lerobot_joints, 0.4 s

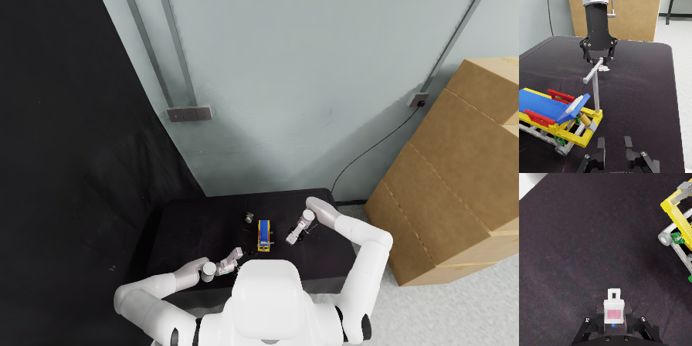R joints 93 41 -120 -75 17 -23 56, 429 -185 70, -13 31 -94, 69 71 14, 23. L joints -63 60 112 -106 -52 -19 -8, 334 31 91, 31 -89 -34, -94 -33 0, 24. Camera -58 14 1181, 67 -3 -74, -7 -100 -3
{"right_j1.pos": 92.6, "right_j2.pos": 40.8, "right_j3.pos": -119.7, "right_j4.pos": -75.5, "right_j5.pos": 17.0, "right_j6.pos": -23.2, "right_j7.pos": 56.4, "right_grip.pos": 32, "left_j1.pos": -62.6, "left_j2.pos": 60.5, "left_j3.pos": 112.3, "left_j4.pos": -105.9, "left_j5.pos": -51.5, "left_j6.pos": -18.6, "left_j7.pos": -8.4, "left_grip.pos": 34}

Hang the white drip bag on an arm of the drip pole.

{"right_j1.pos": 88.0, "right_j2.pos": 43.9, "right_j3.pos": -116.6, "right_j4.pos": -70.4, "right_j5.pos": 30.2, "right_j6.pos": -30.0, "right_j7.pos": 57.5, "right_grip.pos": 16, "left_j1.pos": -62.6, "left_j2.pos": 60.5, "left_j3.pos": 112.3, "left_j4.pos": -105.9, "left_j5.pos": -51.5, "left_j6.pos": -18.6, "left_j7.pos": -8.4, "left_grip.pos": 33}
